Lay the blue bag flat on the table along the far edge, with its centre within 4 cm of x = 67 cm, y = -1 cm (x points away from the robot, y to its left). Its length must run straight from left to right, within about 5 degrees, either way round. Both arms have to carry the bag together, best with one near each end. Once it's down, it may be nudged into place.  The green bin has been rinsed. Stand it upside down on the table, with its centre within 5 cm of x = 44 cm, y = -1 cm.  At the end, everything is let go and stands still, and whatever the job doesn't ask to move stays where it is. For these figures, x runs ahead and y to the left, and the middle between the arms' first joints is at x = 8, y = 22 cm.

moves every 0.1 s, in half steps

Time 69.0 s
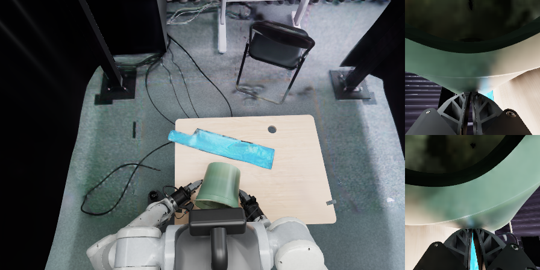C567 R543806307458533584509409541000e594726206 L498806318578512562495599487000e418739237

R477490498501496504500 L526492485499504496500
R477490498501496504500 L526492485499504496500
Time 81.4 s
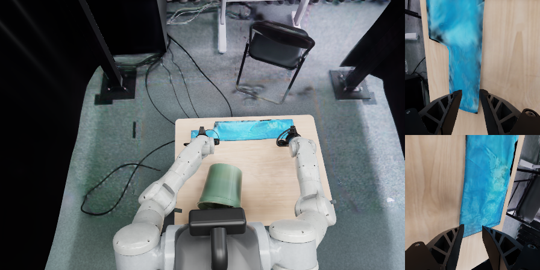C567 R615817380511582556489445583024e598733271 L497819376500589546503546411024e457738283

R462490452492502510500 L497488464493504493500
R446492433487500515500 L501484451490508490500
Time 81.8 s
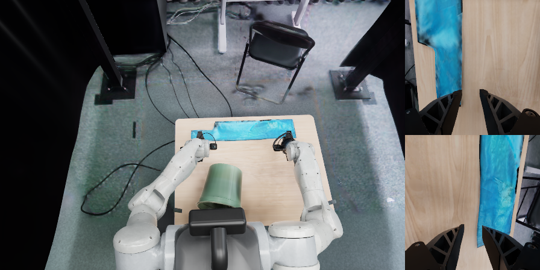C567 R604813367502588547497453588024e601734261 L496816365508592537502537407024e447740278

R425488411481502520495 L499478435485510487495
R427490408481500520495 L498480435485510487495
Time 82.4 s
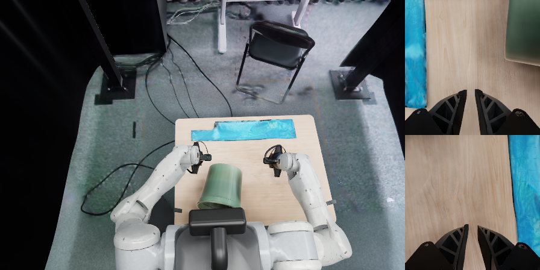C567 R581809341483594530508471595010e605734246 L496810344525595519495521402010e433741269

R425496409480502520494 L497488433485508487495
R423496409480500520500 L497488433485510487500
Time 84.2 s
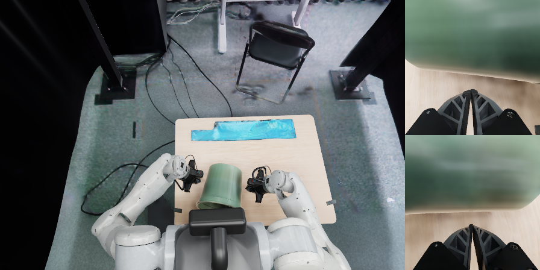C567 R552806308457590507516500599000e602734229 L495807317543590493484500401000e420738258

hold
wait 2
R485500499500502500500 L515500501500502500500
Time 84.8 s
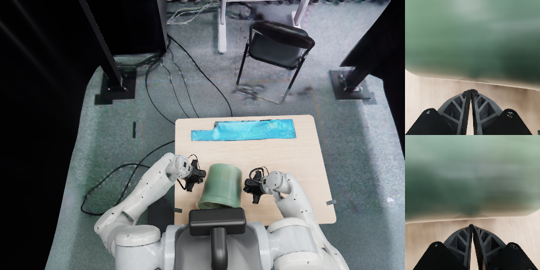C567 R548807307457590507518501598000e600735229 L498807317543590492482500402000e422739260

R465500507502504500500 L533500500
R469498508 L528500497
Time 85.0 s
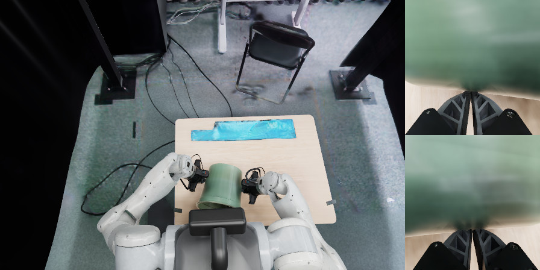C567 R545807307458590508519501598000e599736229 L501807317543590493482501402000e424739261

R476496511 L524500495e503496516
R473494509 L529498490e503496516
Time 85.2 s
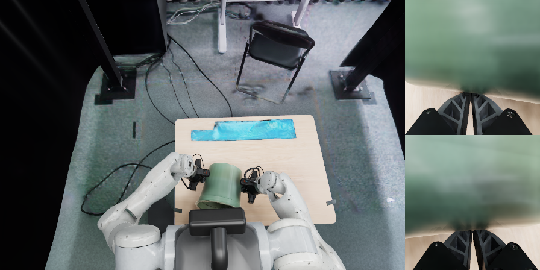C567 R545807308459591508520501598000e599736230 L501807318541591494483501401000e424739262

R467494507 L534496485497506496500
R468484504507498505500 L533484481503506493500
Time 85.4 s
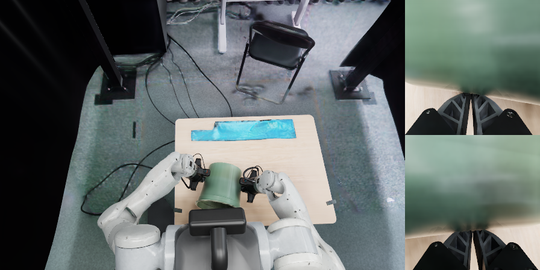C567 R545808308460591508521500598000e598737231 L501808319540592494483501401000e424738264

R472472501511498506500 L535472479506506491500
R476456501521496504500 L539456478516506487500
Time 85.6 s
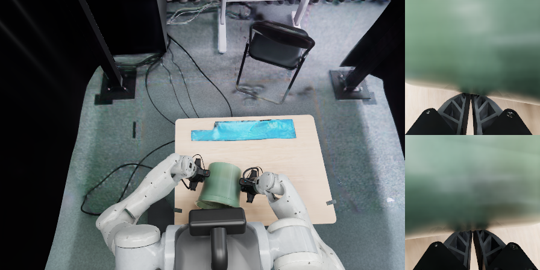C567 R544805309461591514522494597000e598736228 L501806320540592500483507402000e422738262

R480446502531496500500 L543446481526508485500
R488442500538496499500 L551440482533510483500
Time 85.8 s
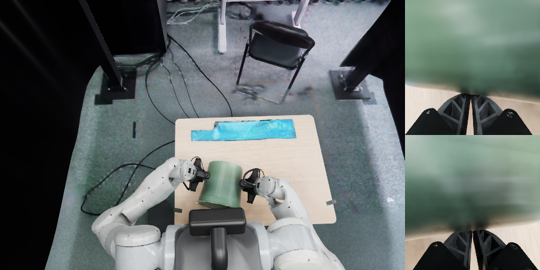C567 R546801311464590526522481596000e599733223 L502801321542590511483519403000e419737258

R496440499542496498500 L560436486537510482500
R504448497542496496500 L569438488539512482500
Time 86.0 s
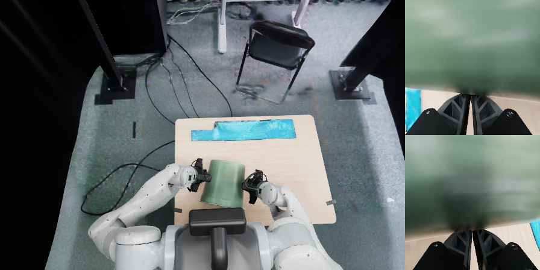C567 R548795313468585541521464591000e600729215 L504796323545586525483535408000e417737254

R506454501542496496500 L574444494541512482500
R513462504542498498500 L578454495539512482500
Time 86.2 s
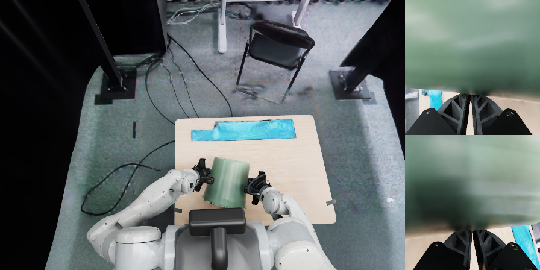C567 R552791315471579555520449584000e599724209 L508792326548579538483551416000e417737251

R516466507542498498500 L582462494539514482500
R520474510540498496500 L587468499539514482500
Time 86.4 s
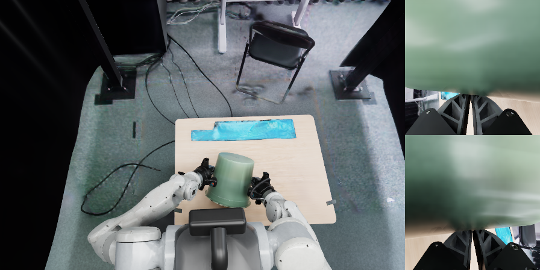C567 R557788317474570567518435574000e598720203 L513788330551570550483565426000e418738249

R523482516540498494500 L589476499537514482500
R524488520542500494500 L590486501537516482500
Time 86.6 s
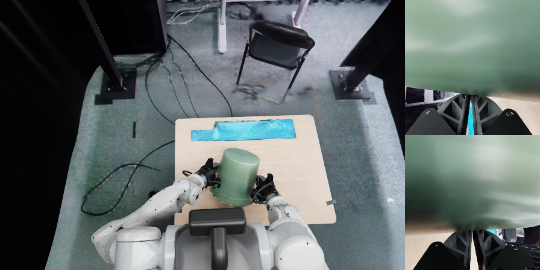C567 R562787320479560577516424563000e597719200 L519786334555559559484577438000e421740249

R525492522544500493500 L587494499537516482500
R521498522544498493500 L584504500537514482500
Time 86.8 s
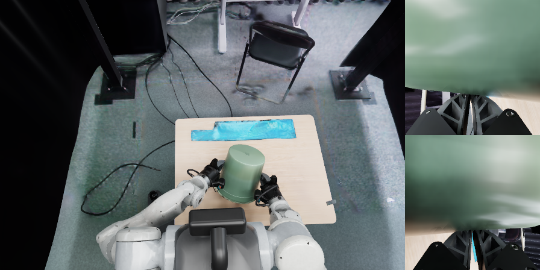C567 R568786322483547586513414550000e594719199 L525785337559546566486587452000e424742248

R519506523544496493500 L581510498537514482500
R515510526544496493500 L575518498538512484500
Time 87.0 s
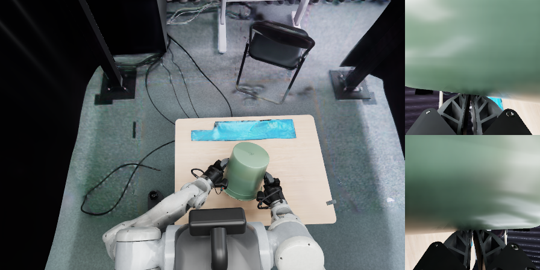C567 R572788324485534593509407535000e592722200 L530786340562532571490594467000e429744249

R512516528543498492500 L573524498538512484500
R505522527545498491500 L566532495538512484500
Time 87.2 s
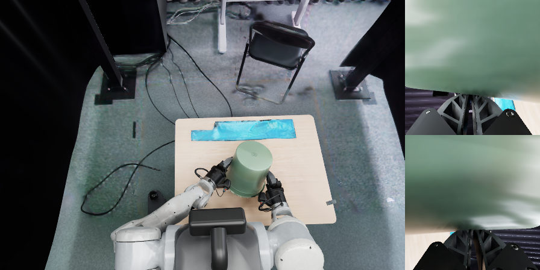C567 R576790326487520597505402520000e590727203 L534789342564517575494598482000e436747250

R499526527545496491500 L560538494540512486500
R490528522539494492500 L549540488532510488500
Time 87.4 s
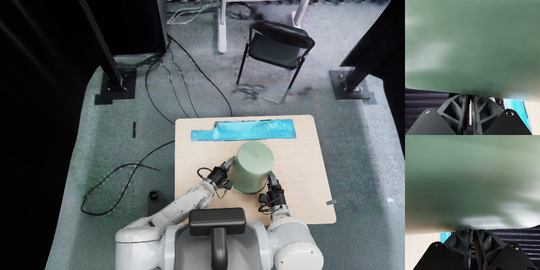C567 R579794327488505599500400505000e587734209 L537792344566503575498600497000e444748253

R484526522533494493500 L542538484527510491500
R479520518524494495500 L537528481519510494500
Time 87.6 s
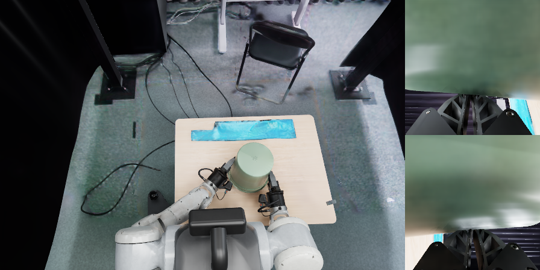C567 R580796327488497599497400496000e585738213 L538795344566495575501600506000e450749255

R477516517516494499500 L535522481513508495500
R472508514512494500500 L533510481509508494500
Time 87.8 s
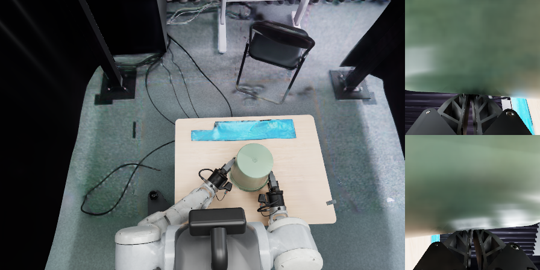C567 R581798328489491599495401490000e583741219 L538798344566489575503599512000e457749258

R471508510508494500500 L533510481504510497500
R467500509504492501500 L529508480500508500500
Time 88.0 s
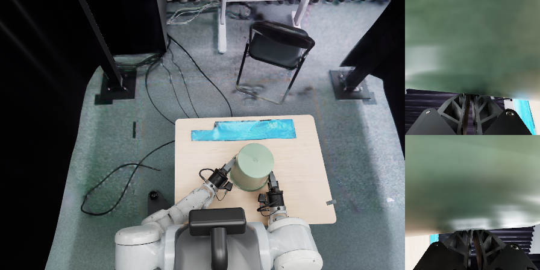C567 R581799329489489599495401488000e582742220 L538798344566488574504599513000e459749260

R467498507500492502500 L528504478500508500500
R466498505500492502500 L528502478500508500500
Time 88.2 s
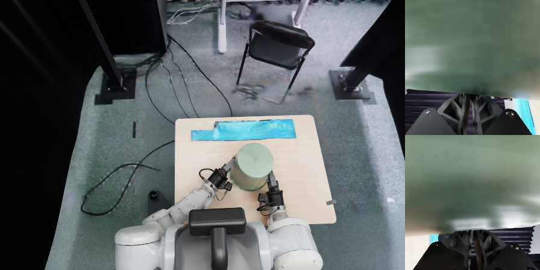C567 R581799329489489599495401488000e582742221 L538798344566487574503599514000e460748260

R468498504500492502500 L530502478498508500500
R468498502500492502500 L530502478498508500500
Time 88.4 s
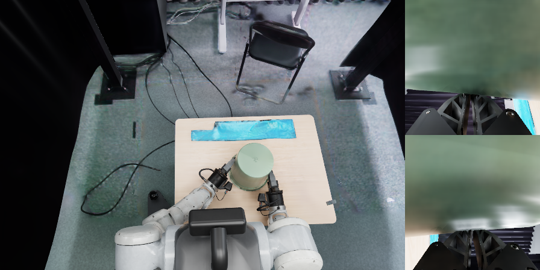C567 R581799329489489599494401488000e582742221 L538799345566487574503599514000e460748260

R468498502500492502500 L530500478498510500500
R468498502500492502500 L530500476498510500500
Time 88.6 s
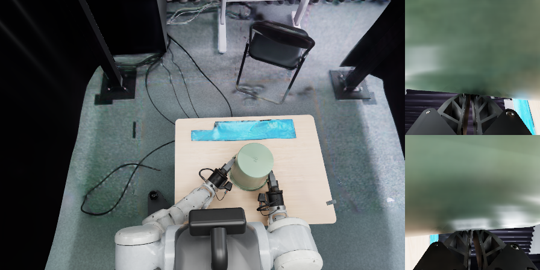C567 R581799329489489599494401488000e582742221 L538799345566488574503599514000e460748260

R468498502500492502500 L530500476498508498500
R468498502502492502500 L530500476498508498500
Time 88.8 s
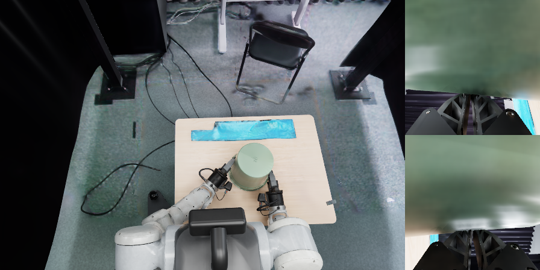C567 R581799329489489599494401488000e582742221 L538799345566488574503599514000e459748260

R480498500502494502500 L521500482500508500500
R490498500 L510500490500506500500
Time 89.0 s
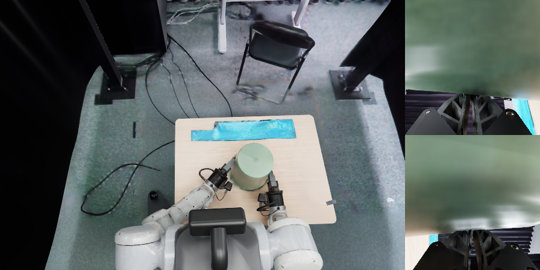C567 R581799329489488599495401488000e582742221 L538799345566488574503599514000e459748260

R517496493500498500500 L482498503500502500500
R542494486 L456494515500498500500
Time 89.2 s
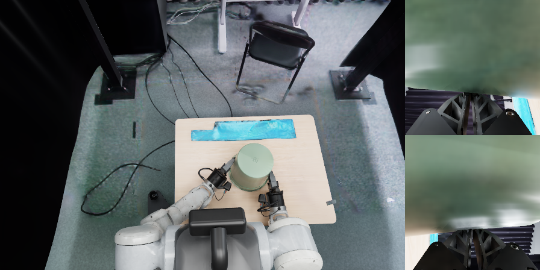C567 R581799329488488599495401488000e582742221 L538798344567488573503599513000e458748260

R558480474490502502533 L438480514491496504533
R559470468478502504533 L437468502481498508533
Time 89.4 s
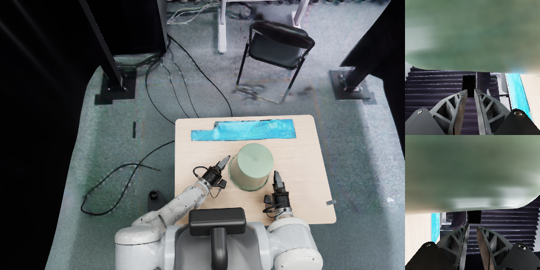C567 R588796326490493599497400493019e586738216 L529797347566494575500600508019e448748257

R538462464476498505540 L454454493481500506540
R524466467478496504538 L470456494480502504537
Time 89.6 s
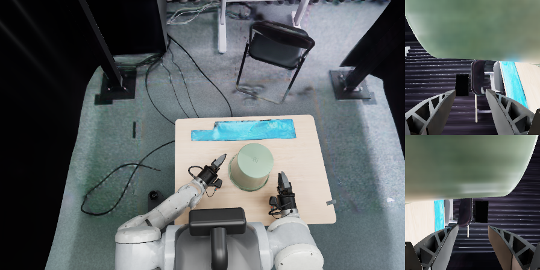C567 R592793323490501599499400501048e590732210 L525793346566502575497600500048e437747254

R513474475485498505539 L483464495486502503539
R509482482488498502523 L487474496490500502523
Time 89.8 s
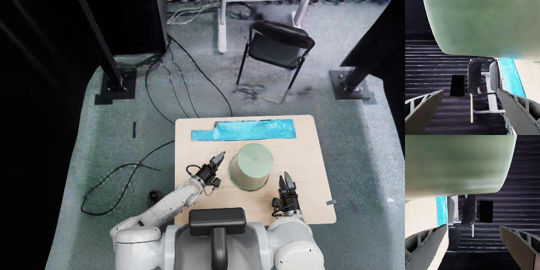C567 R593790321490506599501400506074e592728206 L523790346567506574496600495075e432745252

R502492489494498501509 L493488497494500501508
R501496496 L498494498
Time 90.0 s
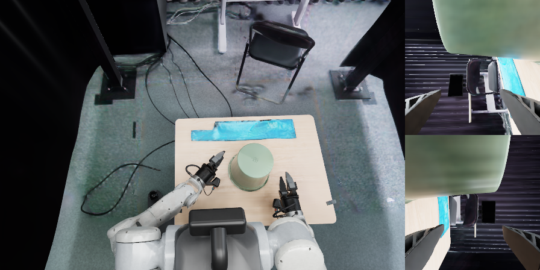C567 R593790321489508599501400508079e593726205 L523789346567507574496600494079e431745252

hold
hold
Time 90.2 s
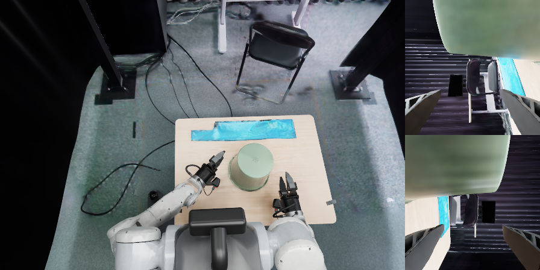C567 R593790320489508599501400508079e593726205 L523789346567507574496600494079e431745252

hold
hold
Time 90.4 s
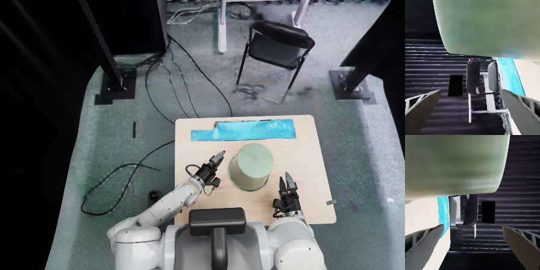C567 R593790320489507599501400508079e593726205 L523789346567507574496600494079e431745252

hold
hold
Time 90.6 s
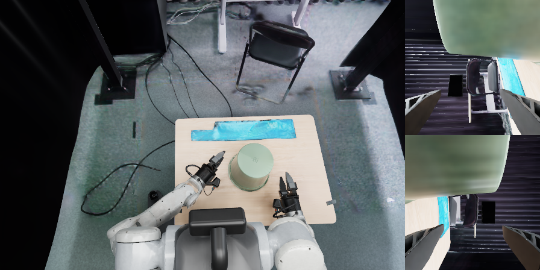C567 R593790320489507599501400508079e593726205 L523789346567507574496600494079e431745252

hold
hold
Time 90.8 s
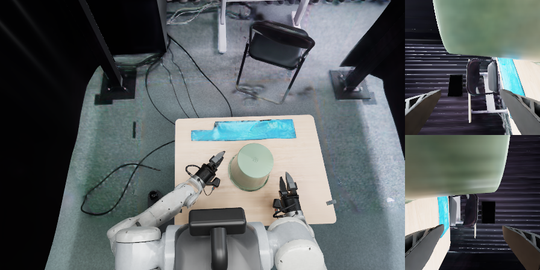C567 R593790320489507599501400508079e593726205 L523789346567507574496600494079e431745252

hold
hold
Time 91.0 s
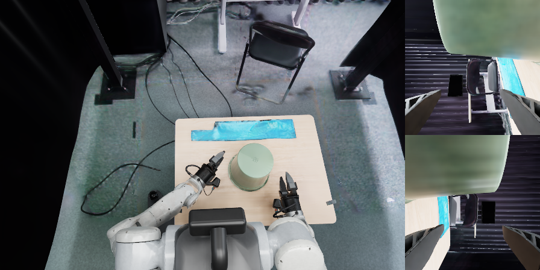C567 R593790320489507599501400508079e593726205 L523789346567507574496600494079e431745252

hold
hold
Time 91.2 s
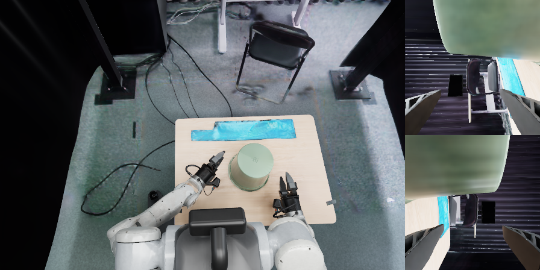C567 R593790320489507599501400508079e593726205 L523789346567507574496600494079e431745252

done
